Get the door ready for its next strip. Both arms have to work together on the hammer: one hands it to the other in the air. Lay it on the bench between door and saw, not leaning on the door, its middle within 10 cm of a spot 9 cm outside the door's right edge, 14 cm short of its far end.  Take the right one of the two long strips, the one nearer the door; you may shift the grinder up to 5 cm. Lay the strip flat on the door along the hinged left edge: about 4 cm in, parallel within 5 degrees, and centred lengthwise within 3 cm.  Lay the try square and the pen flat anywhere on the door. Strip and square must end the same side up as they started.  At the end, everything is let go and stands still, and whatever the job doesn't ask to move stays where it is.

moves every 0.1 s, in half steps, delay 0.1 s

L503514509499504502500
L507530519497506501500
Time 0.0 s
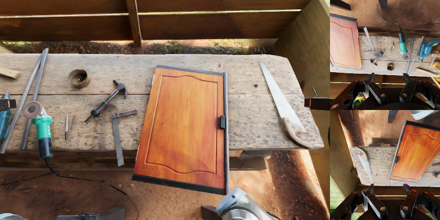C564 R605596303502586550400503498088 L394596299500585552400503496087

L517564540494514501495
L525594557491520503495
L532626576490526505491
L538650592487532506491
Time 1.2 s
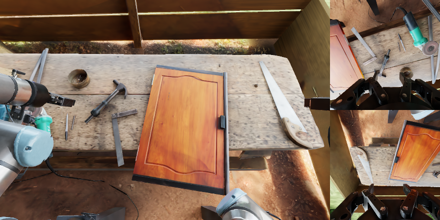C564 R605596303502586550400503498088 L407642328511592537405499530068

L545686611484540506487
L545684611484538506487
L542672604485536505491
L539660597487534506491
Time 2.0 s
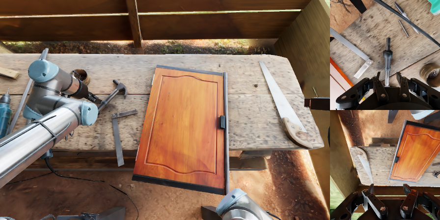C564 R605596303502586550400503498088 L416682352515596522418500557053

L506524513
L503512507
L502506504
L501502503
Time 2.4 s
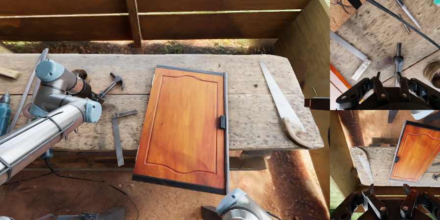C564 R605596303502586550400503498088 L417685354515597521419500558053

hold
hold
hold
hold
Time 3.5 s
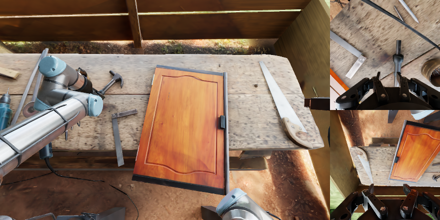C564 R605596303502586550400503498088 L415687362515596522418500557053

L486582587
L496584562
L501572539
L504560524
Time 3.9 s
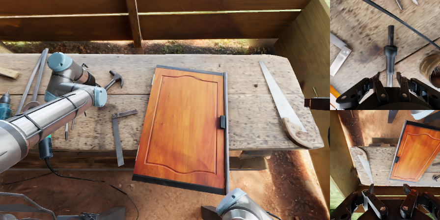C564 R605596303502586550400503498088 L414696374514596522417500555053

L503542514
L502526508
L501514503500500500460
L500508500500500500460
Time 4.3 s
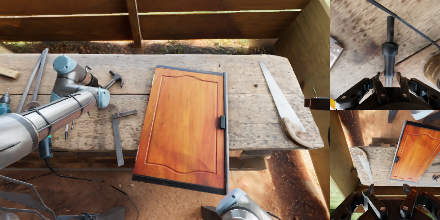C564 R605596303502586550400503498088 L414702376514596522417500555053

L500504500500500500460
hold
L500502500499500502462
L501502498497500501466
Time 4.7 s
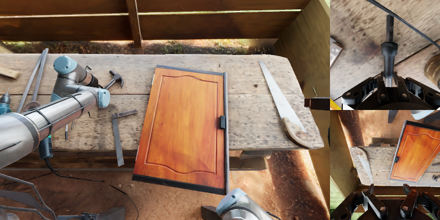C564 R605596303502586550400503498088 L414702376514596522417500555034

L501484498497500501466
L501466498498500499466
L501432498
L500400500
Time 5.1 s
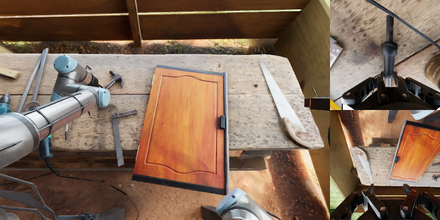C564 R605596303502586550400503498088 L414702376514597521417500555034

L499392504
L498398503
L499424502
L499448502
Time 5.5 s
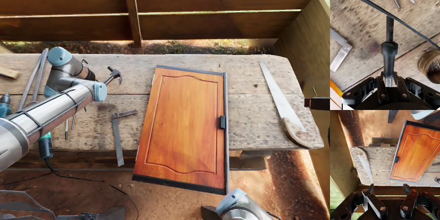C564 R605596303502586550400503498088 L414690376515597521417501555034

L499466502
L499478502
L499486502
L499490502
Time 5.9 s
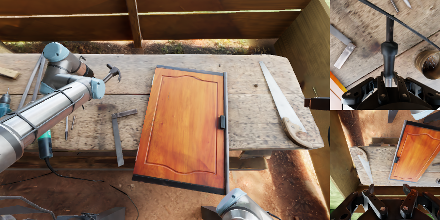C564 R605596303502586550400503498088 L414687376515597521417501555034

L501494503
hold
hold
hold
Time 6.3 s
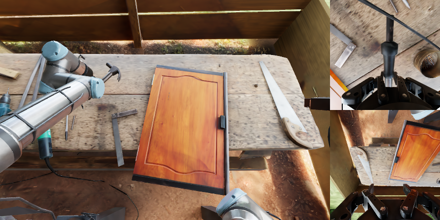C564 R605596303502586550400503498088 L414685376515597521417501555034

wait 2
R482502505495492497500 L504486493
R463502512491486492500 L508468488
R425504523482470484495 L539442473509512494490
R392504534473458475495 L571420458518524488490
R362506543466446471491 L612408442526538479490
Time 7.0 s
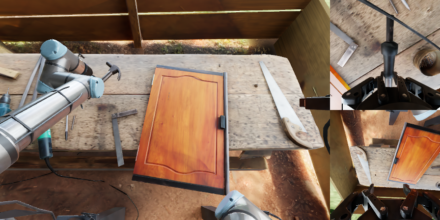C564 R601597305501588547400506492088 L416682375516596522417501556034

R341506549461438465491 L646400430536550471490
R327506552459434464490 L668398421538558463490
R321508555457432460492 L682398416539562459490
R318508555457430460490 L691406412538564453490
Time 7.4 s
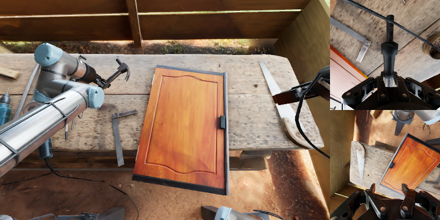C564 R581598311504595531408516463079 L434669367534589531432501573034

R315508556457430460492 L697414411537566450490
R315508556457428460490 L704430411532566447490
R315508556457428460492 L708442412531566446490
R315510556457428460491 L713456412526566443490
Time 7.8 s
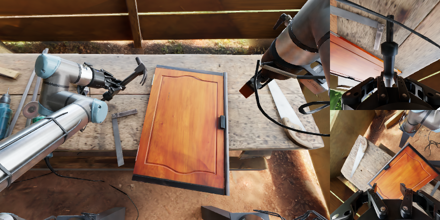C564 R559599318513598516426520435070 L458659357560574530454501589034

R316510554455428459492 L714468413521566442490
R316510554455428459490 L716474411517566442490
R319512554455430459492 L716478411512568441490
R327524552454430460488 L703480415508564443490
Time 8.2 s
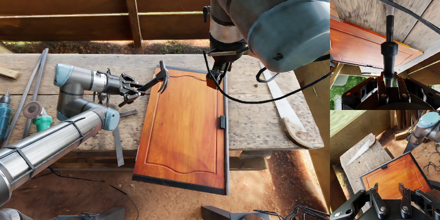C564 R540600324525597505449517416064 L481655348580557519477501597034

R338534550456430462490 L690482421504560446490
R352560547461438468493 L654488436502548456490
R366580544468448472495 L620492447500538464490
R387608541477464480500 L579496463498526477490
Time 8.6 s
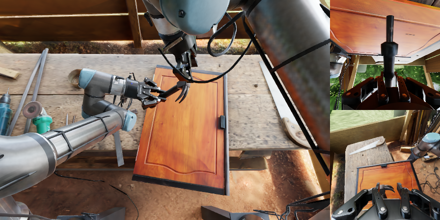C564 R520603330540592497477507403054 L504652339593537499502500600034

R407630537487478487500 L549500477499516487490
R434622528493488493500 L526500486500508493490
R454610523498494496500 L512502493
R472580513 L507502497
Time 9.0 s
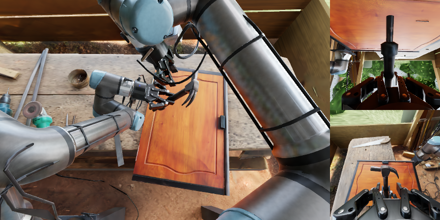C564 R508617335546589495489501401053 L512652336595530491510500600034

R484550506 L504502498
R491528503
R496516502
R497508501
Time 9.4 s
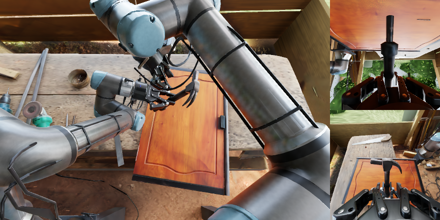C564 R506624336547588496490501401053 L513652335595529490510500599034

R499506502
R500504500
hold
hold
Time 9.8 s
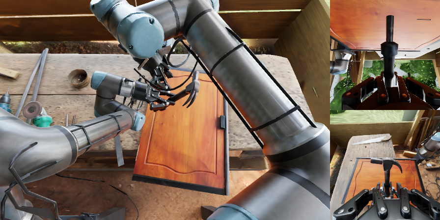C564 R506625336547588496490500401053 L513652335595529490510500599034

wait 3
R508516498
R518534498
R537566498
R554592497
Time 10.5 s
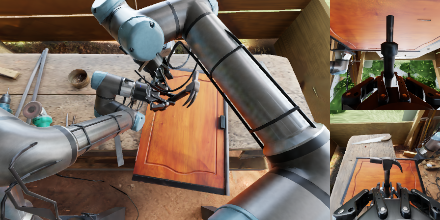C564 R506627336547588495490500401053 L513652335595529490510500599034

R557598497
R555596496
R547578495
R537562495
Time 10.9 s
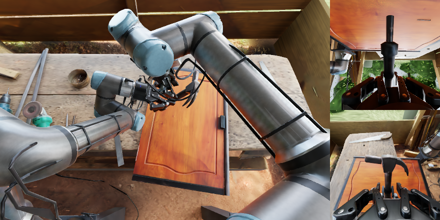C564 R513640336547588495490500401053 L513652335595529490510500599034

R525540498
R516524498
R510512499500500500460
R507504500500500500460
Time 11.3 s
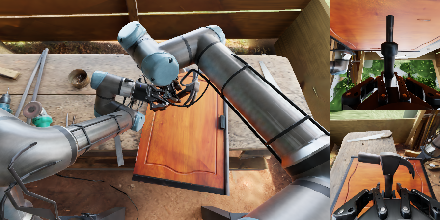C564 R516645335547588495490500401053 L513652335595529490510500599034

R504498501500500500460
R502496501
R500496500500500500460
R499496502500500500473
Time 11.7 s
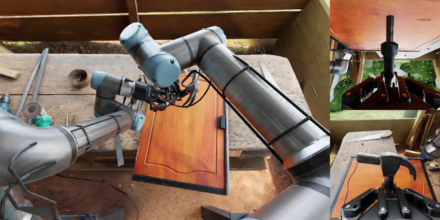C564 R517645335547588495490500401027 L512652335595529490510500599034

R499496502500500500475
R499496502500500500475
R499498502500500500475
hold
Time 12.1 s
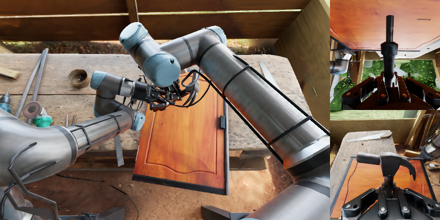C564 R517645335547588495490500401026 L513652335595529490510499599034

hold
hold
L499504502499500502520
L499504502499500502520
L499504502499500502520
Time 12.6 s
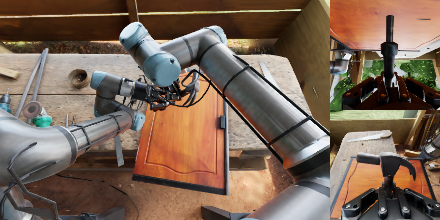C564 R517645335547588495490500401026 L513652335595529490510499599034

L499504502497500501520
R519500500 L482498502500500500516
R536500500 L466492504
R577502514500516500490 L428484508
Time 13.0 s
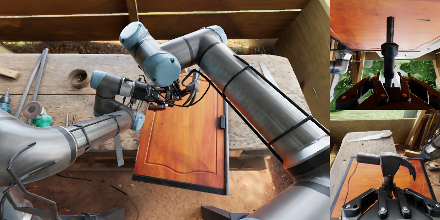C564 R517645335547588495490500401026 L512652335595529490510500599054

R611500527500532500490 L392476511
R637502549500554500490 L360480521489486510500
R655504566500572500490 L335486526478474519500
R664504578500582500490 L321496533469462530500
